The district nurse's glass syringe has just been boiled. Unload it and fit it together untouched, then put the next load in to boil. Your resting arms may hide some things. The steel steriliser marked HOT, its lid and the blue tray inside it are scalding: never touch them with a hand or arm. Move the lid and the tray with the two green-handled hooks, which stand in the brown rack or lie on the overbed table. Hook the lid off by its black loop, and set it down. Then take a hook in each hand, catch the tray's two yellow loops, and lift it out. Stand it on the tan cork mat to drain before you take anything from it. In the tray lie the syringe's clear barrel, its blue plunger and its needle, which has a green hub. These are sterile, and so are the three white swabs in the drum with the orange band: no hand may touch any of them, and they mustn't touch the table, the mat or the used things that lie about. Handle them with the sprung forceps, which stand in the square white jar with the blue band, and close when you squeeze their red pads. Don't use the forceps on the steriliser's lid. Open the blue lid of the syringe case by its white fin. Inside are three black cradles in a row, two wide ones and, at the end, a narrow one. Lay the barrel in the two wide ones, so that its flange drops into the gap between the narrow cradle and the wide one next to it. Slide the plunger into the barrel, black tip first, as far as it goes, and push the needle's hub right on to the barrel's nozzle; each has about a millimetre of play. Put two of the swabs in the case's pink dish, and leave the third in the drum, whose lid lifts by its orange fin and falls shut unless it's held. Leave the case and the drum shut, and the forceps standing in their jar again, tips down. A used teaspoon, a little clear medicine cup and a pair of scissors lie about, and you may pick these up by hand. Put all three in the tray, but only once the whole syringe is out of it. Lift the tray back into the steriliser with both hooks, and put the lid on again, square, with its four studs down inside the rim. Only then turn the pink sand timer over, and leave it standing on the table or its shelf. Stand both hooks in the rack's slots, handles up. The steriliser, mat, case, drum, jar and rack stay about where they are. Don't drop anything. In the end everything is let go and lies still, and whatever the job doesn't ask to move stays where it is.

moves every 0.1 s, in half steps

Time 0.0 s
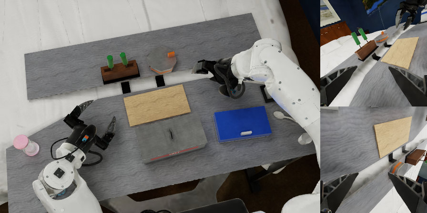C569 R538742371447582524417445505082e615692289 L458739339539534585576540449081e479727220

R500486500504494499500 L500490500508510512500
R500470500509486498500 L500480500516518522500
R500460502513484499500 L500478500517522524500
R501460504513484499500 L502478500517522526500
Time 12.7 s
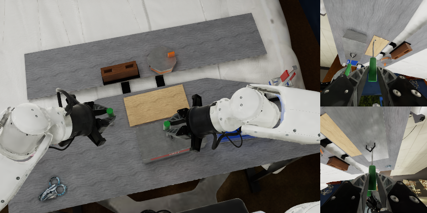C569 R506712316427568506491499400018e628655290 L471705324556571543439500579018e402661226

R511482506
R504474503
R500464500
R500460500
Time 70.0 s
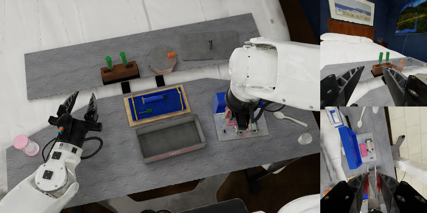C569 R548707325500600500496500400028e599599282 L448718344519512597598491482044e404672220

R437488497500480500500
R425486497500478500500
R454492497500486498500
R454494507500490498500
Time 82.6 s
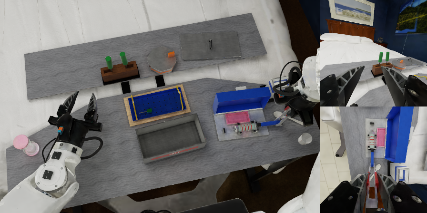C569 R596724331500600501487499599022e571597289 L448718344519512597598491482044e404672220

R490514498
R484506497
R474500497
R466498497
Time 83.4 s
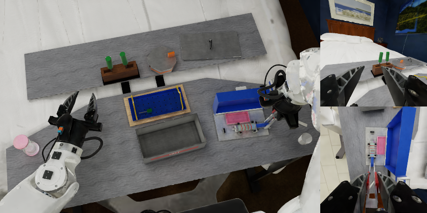C569 R587725330500600500487499599022e567597288 L448718344519512597598491482044e404672220

R488498498
R488498500
R486500499
R486500497
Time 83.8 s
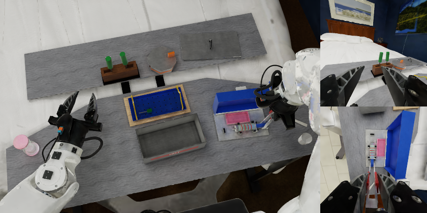C569 R585725329500600500487500599022e566596288 L448718344519512597598491482044e404672220

R486498497
R488498500
R494498501
hold
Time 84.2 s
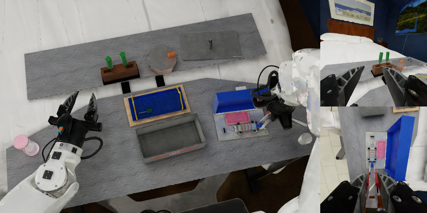C569 R583725329500600500487500599022e565596287 L448718344519512597598491482044e404672220

hold
hold
R500500500500500500509
hold
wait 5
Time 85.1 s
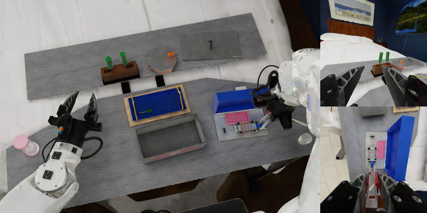C569 R583725329500600500487500599022e565596287 L448718344519512597598491482044e404672220

R500478500
R500458500
R515468505
R531488506
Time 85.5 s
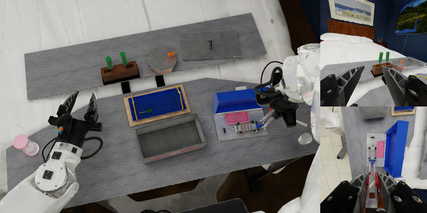C569 R585720329500600500486500599022e565594284 L448718344519512597598491482044e404672220

R538498506
R535500507
R523500505
R509510504
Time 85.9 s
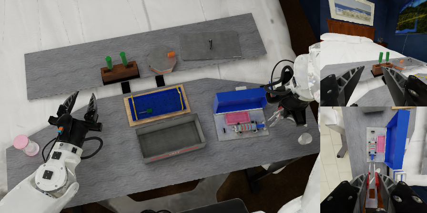C569 R590720330500600500487500599022e568594285 L448718344519512597598491482044e404672220

R504516503
R502518500
R502516500
R500516502
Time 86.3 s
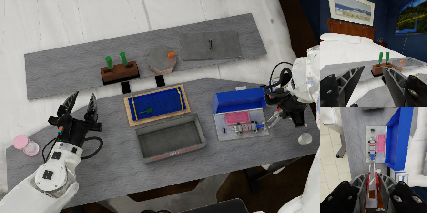C569 R590723330500600500487500599022e568596287 L448718344519512597598491482044e404672220

R500514502
R502514502
R502512502
R502508500
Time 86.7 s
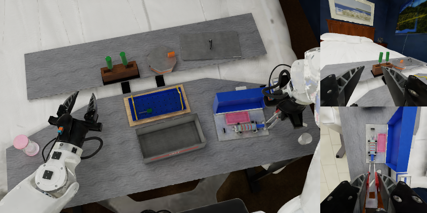C569 R590726330500600500487500599022e569597289 L448718344519512597598491482044e404672220

R500502502
hold
hold
R502500502500500500490
